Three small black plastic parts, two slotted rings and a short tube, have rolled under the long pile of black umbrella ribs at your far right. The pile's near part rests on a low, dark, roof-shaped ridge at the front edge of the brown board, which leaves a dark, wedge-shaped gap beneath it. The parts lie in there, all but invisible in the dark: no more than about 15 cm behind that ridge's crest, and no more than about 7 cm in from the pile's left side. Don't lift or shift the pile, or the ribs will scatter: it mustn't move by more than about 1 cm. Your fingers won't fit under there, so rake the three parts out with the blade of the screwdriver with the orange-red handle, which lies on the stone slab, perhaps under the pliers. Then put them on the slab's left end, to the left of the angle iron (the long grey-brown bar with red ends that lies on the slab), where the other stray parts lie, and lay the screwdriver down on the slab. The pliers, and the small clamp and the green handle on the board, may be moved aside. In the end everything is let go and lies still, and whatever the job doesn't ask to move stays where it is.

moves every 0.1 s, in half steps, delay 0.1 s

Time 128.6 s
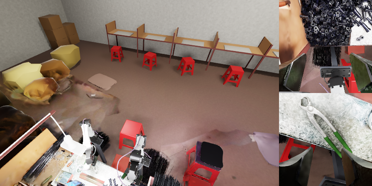C542 R379856378493594467400494503056 L491801320483586453408503539087

R434484528493494492500
R432486529493494492500
R432486529493494492500
R434486528493494494500
R436488527491492495500
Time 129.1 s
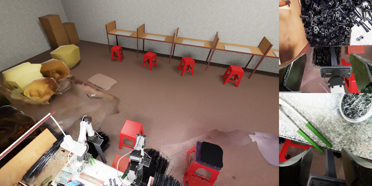C542 R362857384492594468401495509056 L491801320483586453408503539087

R436488527491492495500
R434490530491492495500
R434488528491490495500
R436490527491490495500
R435490525491488495500
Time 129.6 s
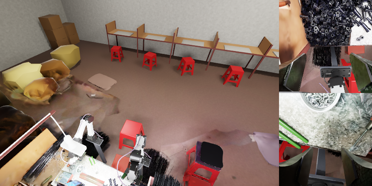C542 R344857391491594468401496515056 L491801320483586453408503539087

R437490527491488495500
R437490527491488495500
R437494527491488495500
R437496525492488497500
R436498523494490496500
